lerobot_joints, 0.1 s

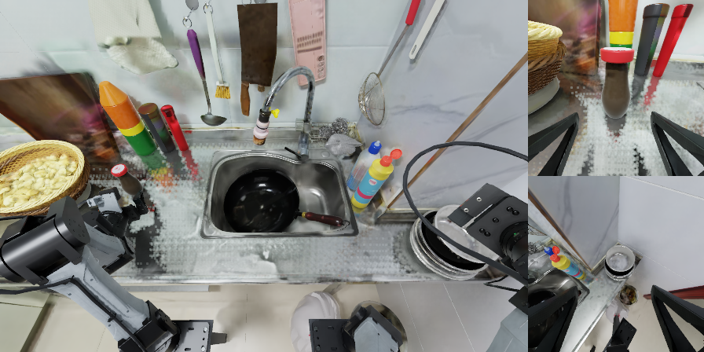R joints -46 52 90 -78 4 4, 128 -382 383, 48 -61 -64, -79 -62 0, 97. L joints 40 122 33 75 26 4, 387 462 63, 95 24 -20, 25 -97 3, 97. Camera 2 -18 695, 60 1 -80, 0 -100 -2
{"right_j1.pos": -46.3, "right_j2.pos": 51.5, "right_j3.pos": 89.6, "right_j4.pos": -77.7, "right_j5.pos": 3.9, "right_j6.pos": 3.5, "right_grip.pos": 99, "left_j1.pos": 40.2, "left_j2.pos": 121.6, "left_j3.pos": 33.4, "left_j4.pos": 75.0, "left_j5.pos": 25.6, "left_j6.pos": 4.1, "left_grip.pos": 99}

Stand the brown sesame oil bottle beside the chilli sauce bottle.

{"right_j1.pos": -46.3, "right_j2.pos": 51.5, "right_j3.pos": 89.6, "right_j4.pos": -77.7, "right_j5.pos": 3.9, "right_j6.pos": 3.5, "right_grip.pos": 100, "left_j1.pos": 40.0, "left_j2.pos": 120.6, "left_j3.pos": 34.0, "left_j4.pos": 75.0, "left_j5.pos": 26.0, "left_j6.pos": 4.7, "left_grip.pos": 100}
